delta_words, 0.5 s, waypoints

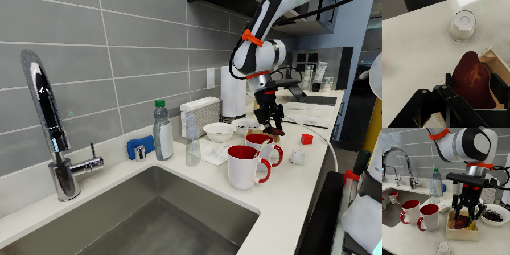R 316 264 677, 21 89 -39, -87 -1 -50, 55. Camera 519, -1 33 94, 100 4 0

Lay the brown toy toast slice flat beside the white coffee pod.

R right 85 down 7 near 15 tipaway 1 ccw 22 tipleft 2 close 40
